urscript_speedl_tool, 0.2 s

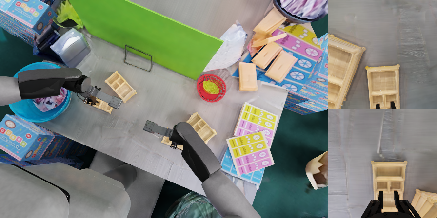R 55 1024 37, 0 100 -2, 40 2 92, 20. L -312 1025 227, -1 100 -1, -40 -1 -92, 21. Camera 1071, 0 99 17, 100 0 0

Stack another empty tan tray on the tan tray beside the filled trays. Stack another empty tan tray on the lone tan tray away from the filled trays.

speedl(in_tool([-0.103, 0.140, -0.147, -0.04, 0.01, 0.61]), a=5) # right
rq_move(179) # right
speedl(in_tool([0.082, -0.152, -0.142, 0.01, 0.00, 0.53]), a=5) # left
rq_move(179) # left
